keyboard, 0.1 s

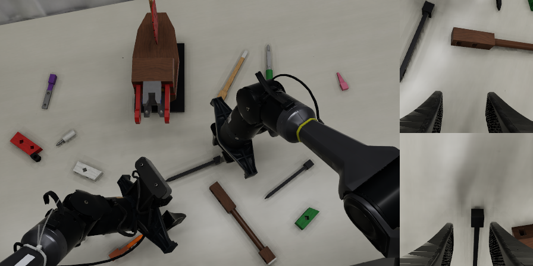R 47 855 265, -23 97 -7, 39 2 -92, 32. L -52 827 139, 59 79 19, 57 -23 -79, 39. Camera 904, 0 94 33, 100 0 0

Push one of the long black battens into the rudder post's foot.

R> a1 f3 s1 x1
